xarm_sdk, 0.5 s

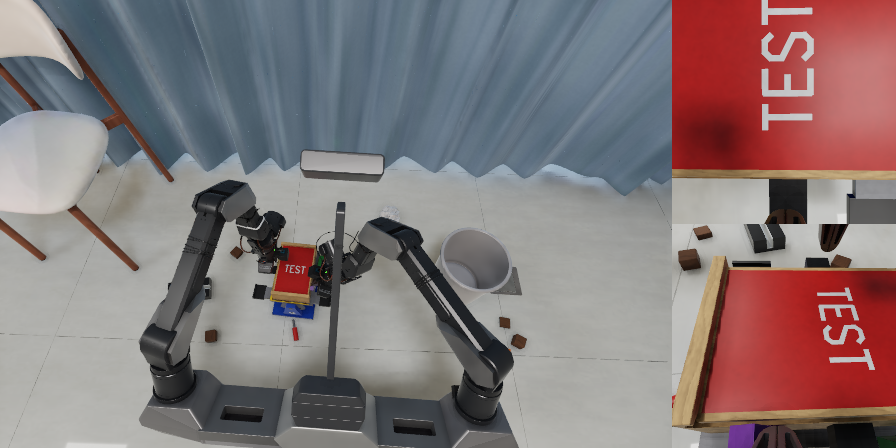R 271 61 173, 5 52 -85, 100 -7 2, 0. L 326 212 178, 0 -1 -100, -100 4 0, 0. Camera -122 -13 1284, 49 1 -87, 6 -100 2
right.set_servo_cartesian([270.7, 61.3, 172.7, 178.6, -31.4, 86.9])
right.set_gripper_position(0)
left.set_servo_cartesian([326.1, 211.7, 178.0, -179.9, -0.6, -92.6])
left.set_gripper_position(0)

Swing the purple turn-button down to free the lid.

right.set_servo_cartesian([247.4, 59.0, 153.0, 180.2, -30.8, 87.2])
left.set_servo_cartesian([325.8, 210.0, 175.8, -180.0, -0.7, -92.7])
